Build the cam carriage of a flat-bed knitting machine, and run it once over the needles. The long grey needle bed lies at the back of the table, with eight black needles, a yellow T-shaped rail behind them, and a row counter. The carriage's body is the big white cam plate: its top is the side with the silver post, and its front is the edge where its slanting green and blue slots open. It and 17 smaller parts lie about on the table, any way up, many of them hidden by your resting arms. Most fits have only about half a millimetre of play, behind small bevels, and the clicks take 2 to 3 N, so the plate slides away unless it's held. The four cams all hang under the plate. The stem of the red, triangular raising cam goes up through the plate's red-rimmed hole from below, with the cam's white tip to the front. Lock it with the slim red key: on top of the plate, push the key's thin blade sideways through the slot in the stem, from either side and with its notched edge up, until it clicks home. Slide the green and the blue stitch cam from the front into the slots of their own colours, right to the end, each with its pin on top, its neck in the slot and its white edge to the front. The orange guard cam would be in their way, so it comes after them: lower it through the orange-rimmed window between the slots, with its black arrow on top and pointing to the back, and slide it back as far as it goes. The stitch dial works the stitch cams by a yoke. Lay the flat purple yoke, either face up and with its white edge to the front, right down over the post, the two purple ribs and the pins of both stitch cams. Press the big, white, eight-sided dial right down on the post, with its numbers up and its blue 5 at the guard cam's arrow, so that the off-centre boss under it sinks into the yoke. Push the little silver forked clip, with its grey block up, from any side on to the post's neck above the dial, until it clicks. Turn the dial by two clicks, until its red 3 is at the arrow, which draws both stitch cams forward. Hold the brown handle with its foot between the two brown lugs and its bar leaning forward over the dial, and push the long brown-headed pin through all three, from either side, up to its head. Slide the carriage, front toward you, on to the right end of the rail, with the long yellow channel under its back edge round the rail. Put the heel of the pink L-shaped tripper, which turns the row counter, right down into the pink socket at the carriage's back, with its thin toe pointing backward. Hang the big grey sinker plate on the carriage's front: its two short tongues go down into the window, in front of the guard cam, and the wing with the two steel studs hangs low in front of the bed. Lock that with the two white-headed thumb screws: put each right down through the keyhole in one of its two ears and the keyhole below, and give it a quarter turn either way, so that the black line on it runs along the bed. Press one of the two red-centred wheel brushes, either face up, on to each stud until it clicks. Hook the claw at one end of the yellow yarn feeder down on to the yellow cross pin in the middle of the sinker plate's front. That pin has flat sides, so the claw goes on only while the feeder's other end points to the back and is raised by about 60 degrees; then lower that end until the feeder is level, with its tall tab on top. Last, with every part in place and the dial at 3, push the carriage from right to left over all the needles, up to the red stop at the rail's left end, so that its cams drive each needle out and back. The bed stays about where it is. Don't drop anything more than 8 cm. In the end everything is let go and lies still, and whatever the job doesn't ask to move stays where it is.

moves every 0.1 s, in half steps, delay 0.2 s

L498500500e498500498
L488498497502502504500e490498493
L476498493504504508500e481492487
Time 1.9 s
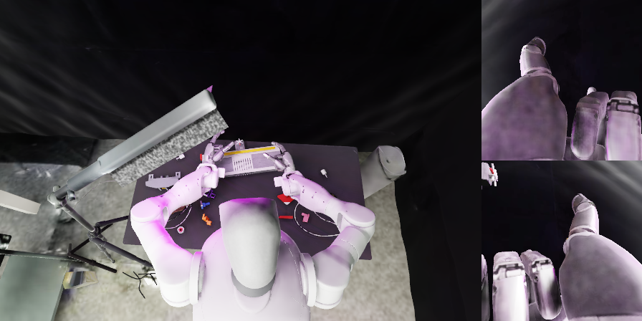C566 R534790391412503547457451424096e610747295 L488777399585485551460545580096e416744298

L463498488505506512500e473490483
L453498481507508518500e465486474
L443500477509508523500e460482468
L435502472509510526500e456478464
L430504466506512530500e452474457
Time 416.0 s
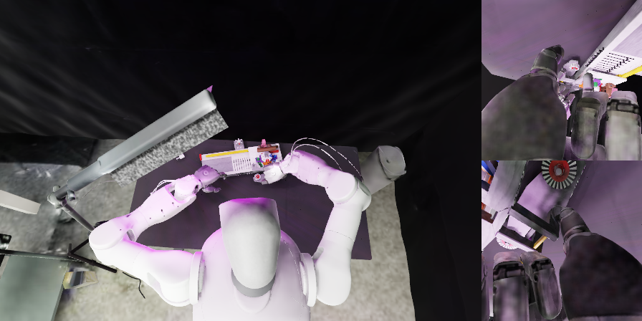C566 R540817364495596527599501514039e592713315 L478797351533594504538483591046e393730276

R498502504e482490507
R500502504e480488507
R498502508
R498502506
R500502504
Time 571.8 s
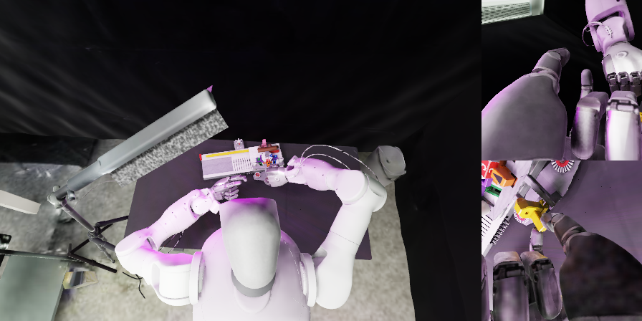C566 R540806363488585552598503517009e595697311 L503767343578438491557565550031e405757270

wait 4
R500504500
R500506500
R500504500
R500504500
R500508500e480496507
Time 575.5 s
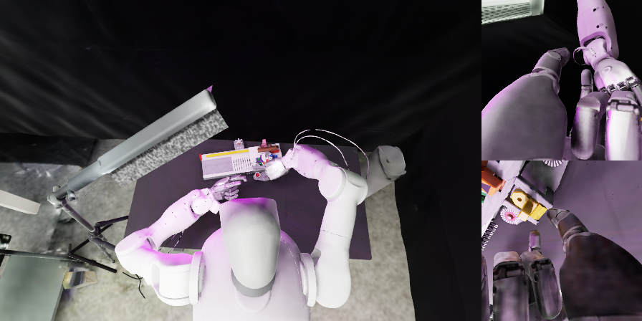C566 R540807365492597524598503517026e584701317 L503767343578438491557565550031e405757270

hold
R500488498
R502476494
R504472496
R502480496
R500492498
Re510504499
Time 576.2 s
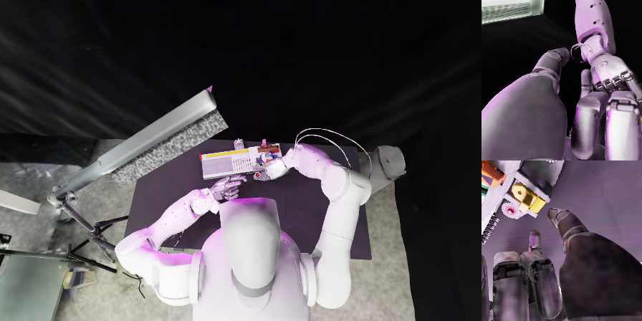C566 R540803364492597524598504517026e585698316 L503767343578438491557565550031e405757270

Re508506498
hold
hold
hold
hold
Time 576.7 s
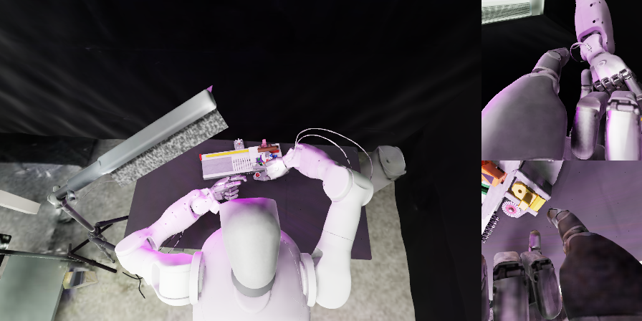C566 R541803363492597524598504517026e586698315 L503767343578438491557565550031e404756270

hold
L500502500502500502500e498498502
L500508498505502510500e496494502
L496518494511502519500e490488501
L492526492517502527500e486480501
L486536491522504535500e482474503
L480542491526504541500e478468503
L470548494530504546500e476464501
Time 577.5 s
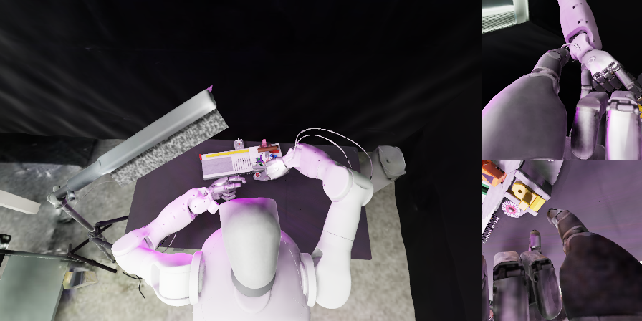C566 R540803363492597524598504517026e586698315 L503771341587453484547568556031e402753270

L460552498533504550500e476462499
L450554501535504552500e474458495
L438554507537504554500e474456493
L427550512539504556500e474454491
L419544516539504556500e477452487
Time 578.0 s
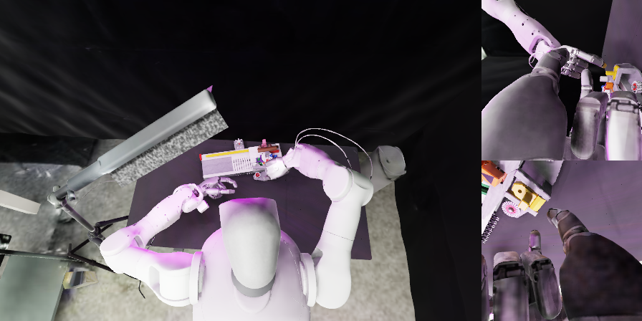C566 R540803363492597524598504517026e586698315 L493785340596503473519563575031e396743270

L413536519539504552500e479454485
L409528521537504550500e481454483
L409520521537504548500e483456481
L411512521536504546500e485460479
L417506520530506542500e487466479
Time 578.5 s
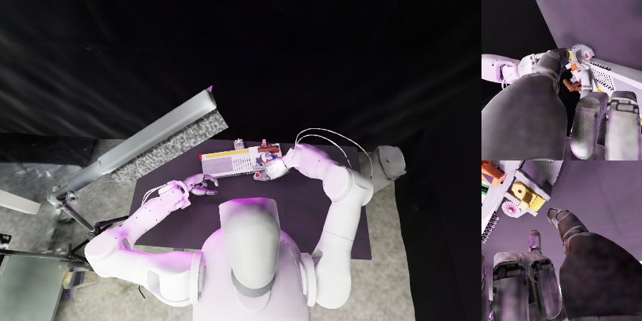C566 R540803363492597524598504517026e586698315 L470796345580557481497535593031e390732266

L425502516526506535500e491470481
L437498515524504531500e493474484
L449496511519504525500e495478486
L462496508513502517500e497484490
L478496505507502510500e498492492
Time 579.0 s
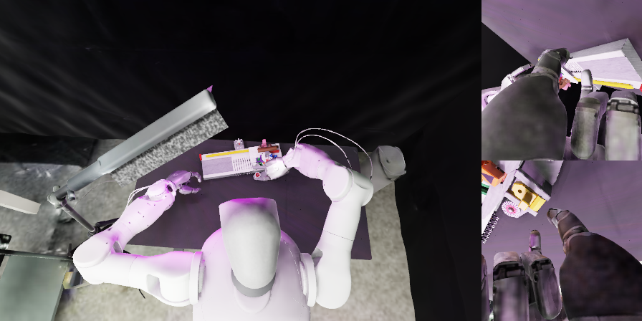C566 R540803363492597524598504517026e586698315 L451797349555584496494508599031e388724262

L492498502e498498496
hold
hold
hold
hold
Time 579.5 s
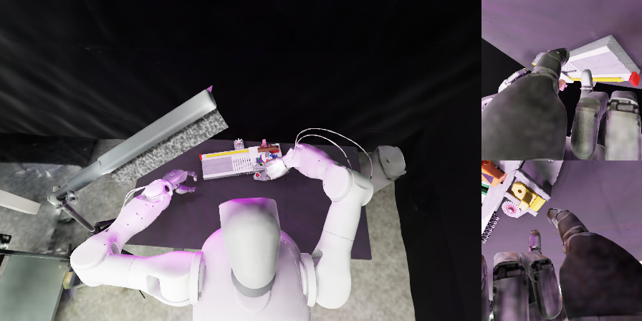C566 R540803363492597524598504517026e586698315 L447796350549587500495503600031e387722260

R496500502498502502500e502504500
R480502501498508508500e508514500
R462506500495516514500e516524501
R448506501491522518500e520536499
R440500505489528521500e526544497
R439494511487534525500e532550494
R445488517484540529500e537556490
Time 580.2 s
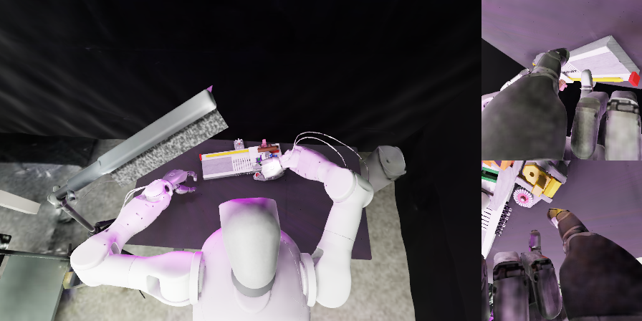C566 R531803364484597520599515504026e590704315 L447796350549587500495503600031e387722260

R459484524482546529500e541558484
R474478533479548527500e543560478
R494474540477550527500e541560474
R514474543477550525500e542556468
R534476544475548523500e542552466
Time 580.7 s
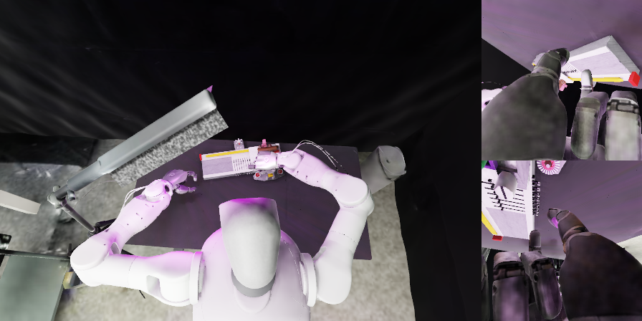C566 R519798370466593515585537461026e600719311 L447796350549587500495503600031e387722260

R550478543475546521500e538546464
R560482539477542517500e536540462
R566486534479538515500e532534464
R565490526481532513500e528526467
R557492519483526509500e521518473
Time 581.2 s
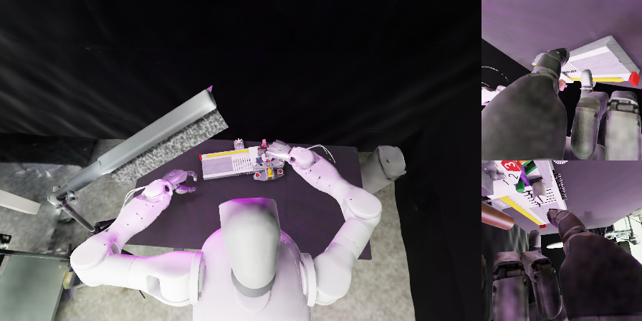C566 R530792381454588512552538424026e610731302 L447796350549587500495503600031e387722260

R545494512488520505500e515512479
R528498507494510504500e509508486
R510500503e502504496
hold
hold
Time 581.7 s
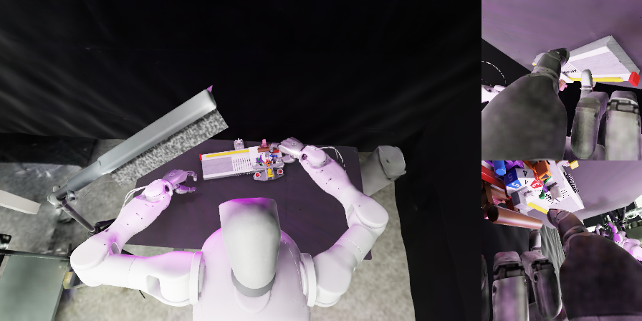C566 R541790385450586511535532412026e615736296 L447796350549587500495503600031e387722260

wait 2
R530512506492512504500e507512488
R589536515479534511500e516534465
R607546514477536511500e518538461
R558526503490518503500e509518478
R510504499
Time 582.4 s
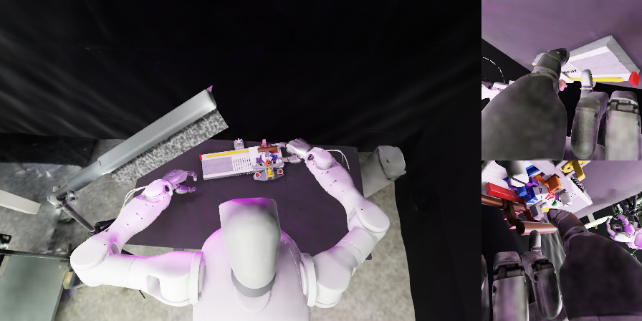C566 R552794387448584511521525405026e616739293 L447796350549587500495503600031e387722260

hold
hold
hold
R500500502500500500540
R500500502500500500540
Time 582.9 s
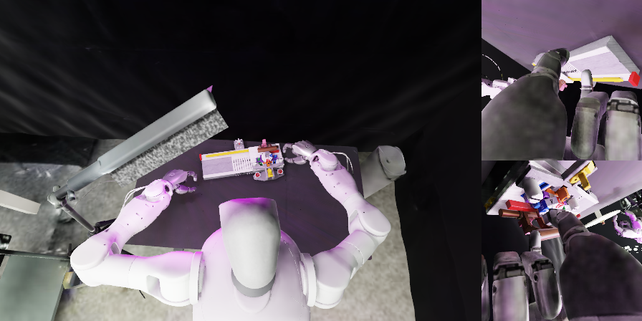C566 R557796387447584511516523404026e617741290 L447796350549587500495503600031e387722260

R500500500500500500533
R500500500500500500516
R500500500500500500507
hold
hold
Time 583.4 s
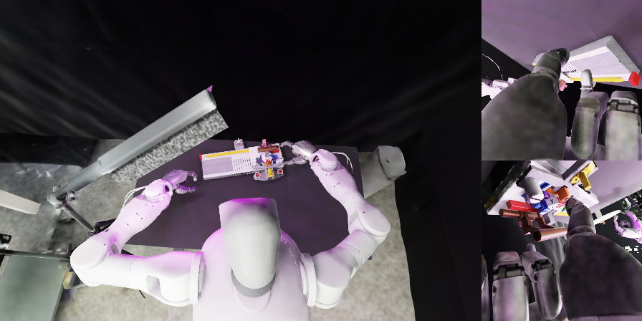C566 R557796387447584511516523404077e617741290 L447796350549587500495503600031e387722260

hold
R500512500
R498524500
R496524498
R490520495
R486518495
R482512497
